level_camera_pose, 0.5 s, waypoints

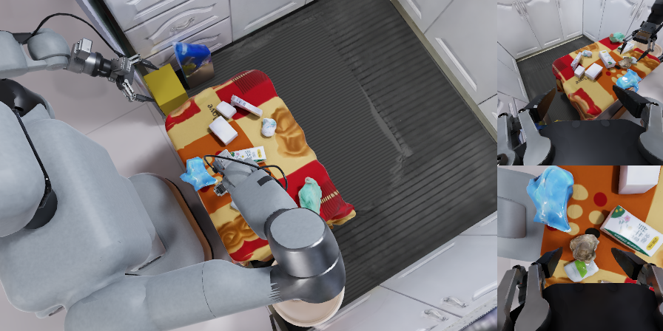R -61 1111 187, -11 98 14, 74 -1 67, 89. L -284 972 460, 78 62 -5, -6 0 -100, 100. Camera 1700, 0 98 21, 100 0 0
R485778297489598514574499567089 L429743365578562495494500400100

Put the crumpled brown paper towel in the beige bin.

R484788296489598514574499567090
